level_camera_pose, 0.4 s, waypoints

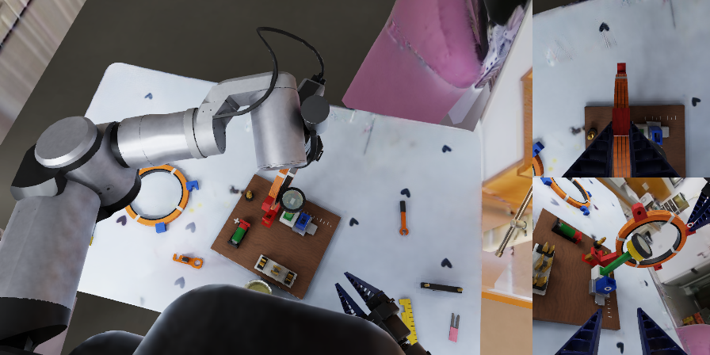R 159 743 62, -55 27 79, 41 -74 54, 35. L 63 653 329, 20 91 37, 88 0 -48, 16. Camera 915, 0 93 37, 100 0 0
R540686265445527579541426554035 L516663332520591537588500452016

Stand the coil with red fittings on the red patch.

L514663330522589540588500452000
